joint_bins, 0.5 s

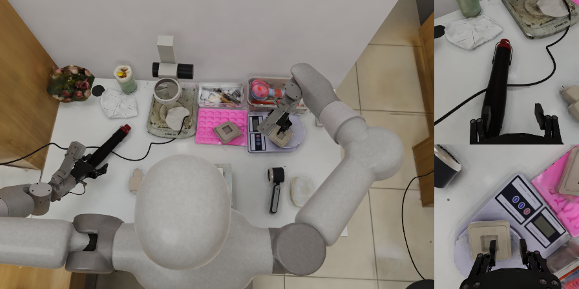R joints 96 37 -127 -67 17 -32 65, 455 -251 94, -17 12 -98, 61 80 0, 34. L joints 4 109 63 -115 -73 -26 -1, 294 381 93, 67 -32 -67, -45 -89 -2, 65. Camera -46 -40 1261, 34 0 -94, 4 -100 1

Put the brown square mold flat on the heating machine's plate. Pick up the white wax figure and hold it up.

129 115 132 112 142 177 126 168 138 107 159 85 170 104 227 239
